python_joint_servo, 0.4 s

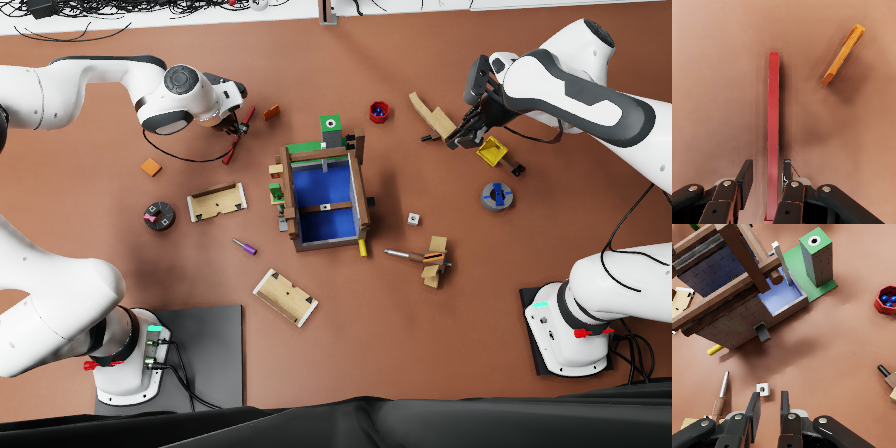R joints 4 -26 21 -150 48 126 -70, 352 -259 273, -3 50 -87, 90 -37 -25, 21. L joints -145 -48 123 -122 75 145 -48, 558 286 38, 22 -10 -97, -40 -91 0, 29. Camera -165 28 1171, 35 -1 -94, -6 -100 -1
right.servo_j([0.068, -0.459, 0.359, -2.619, 0.836, 2.199, -1.224])
right.gripper.move(0.021)
left.servo_j([-2.538, -0.832, 2.152, -2.123, 1.301, 2.524, -0.842])
left.gripper.move(0.029)

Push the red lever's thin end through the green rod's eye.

right.servo_j([0.068, -0.457, 0.359, -2.618, 0.835, 2.199, -1.224])
left.servo_j([-2.559, -0.894, 2.166, -2.083, 1.357, 2.508, -0.866])
left.gripper.move(0.030)
